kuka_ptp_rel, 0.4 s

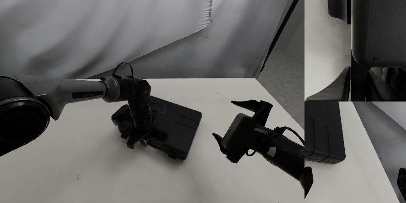R joints 19 70 -9 -11 -32 -48, 291 -219 159, 88 29 -38, 47 -46 75, 100. L joints -40 125 -90 -7 61 -98, 314 22 31, -9 -3 -100, 88 -47 -7, 14. Camera 14 -10 489, 74 1 -67, -1 -100 -2

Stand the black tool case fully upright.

R: PTP_REL {A1 0.70, A2 8.42, A3 -1.22, A4 -3.72, A5 -3.67, A6 -5.93}
L: PTP_REL {A1 3.46, A2 -5.61, A3 9.17, A4 -12.52, A5 -4.06, A6 -0.78}
L: GRIP(0.0)
